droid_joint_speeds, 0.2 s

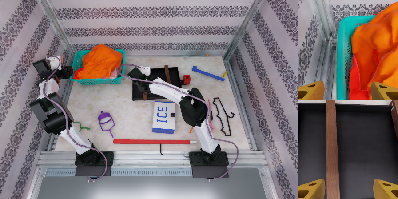R joints 48 125 104 -40 33 35, 423 24 131, 68 -6 -73, 1 -100 10, 46. L joints 30 103 76 -7 28 16, 475 501 203, 86 -1 -50, -1 -100 1, 45. Camera -164 -4 945, 50 2 -87, 0 -100 -2

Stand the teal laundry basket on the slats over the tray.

[0.32, 0.16, 0.12, 0.09, 0.29, 0.14, 0.50, -0.02, 0.23, 0.12, 0.12, -0.01, -0.01, 0.51]
